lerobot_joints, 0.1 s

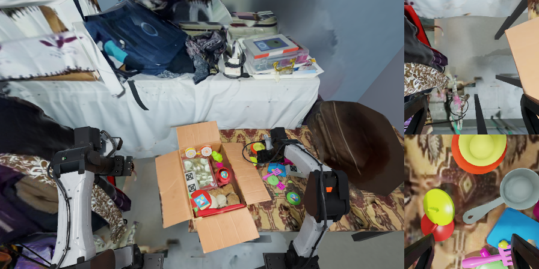R joints 2 111 84 -43 -2 -2, 443 -289 79, 35 4 -94, 8 -100 -1, 79. L joints 13 78 97 -84 6 12, 276 356 294, 45 0 -89, 0 -100 0, 98. Camera -67 44 882, 65 0 -76, -1 -100 0
{"right_j1.pos": 2.1, "right_j2.pos": 110.8, "right_j3.pos": 84.0, "right_j4.pos": -43.0, "right_j5.pos": -1.6, "right_j6.pos": -2.3, "right_grip.pos": 80, "left_j1.pos": 13.4, "left_j2.pos": 77.6, "left_j3.pos": 97.3, "left_j4.pos": -83.8, "left_j5.pos": 6.1, "left_j6.pos": 11.8, "left_grip.pos": 100}

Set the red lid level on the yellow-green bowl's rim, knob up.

{"right_j1.pos": 2.9, "right_j2.pos": 109.0, "right_j3.pos": 80.6, "right_j4.pos": -40.7, "right_j5.pos": -1.1, "right_j6.pos": -2.5, "right_grip.pos": 80, "left_j1.pos": 13.4, "left_j2.pos": 77.6, "left_j3.pos": 97.3, "left_j4.pos": -83.8, "left_j5.pos": 6.1, "left_j6.pos": 11.8, "left_grip.pos": 100}
